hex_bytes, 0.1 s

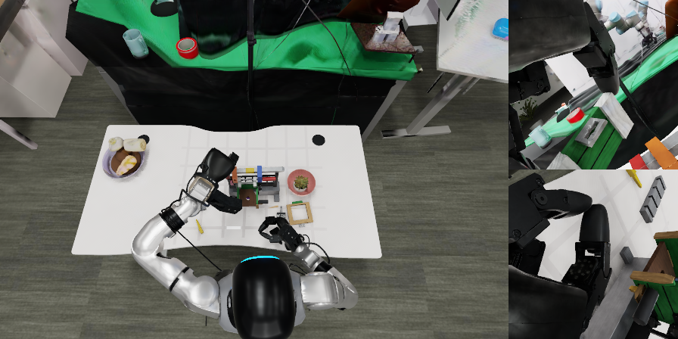R 5 982 204, -97 19 -15, -14 9 99, 0, tips -7 85 123, 3 94 122, -44 50 62. L -120 778 364, -18 90 39, -78 11 -61, 86, tips -20 -34 125, -23 -136 125, -52 -47 58. Camera 1077, -2 91 42, 100 2 0

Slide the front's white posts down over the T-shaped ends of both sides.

7F88037F580A828806FFF8008008008008008008008008008B479C80183B8198D4492800800800800800800800800800
